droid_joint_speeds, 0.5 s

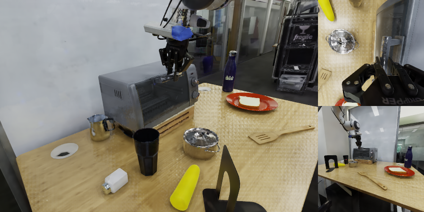R joints -12 26 20 -84 -11 119 96, 729 51 245, 16 2 -99, 98 6 16, 26. Camera 312 519 411, 66 -63 -41, -70 -72 -3

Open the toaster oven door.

[-0.08, -0.43, 0.00, -0.81, 0.12, 0.60, -0.04, 0.69]
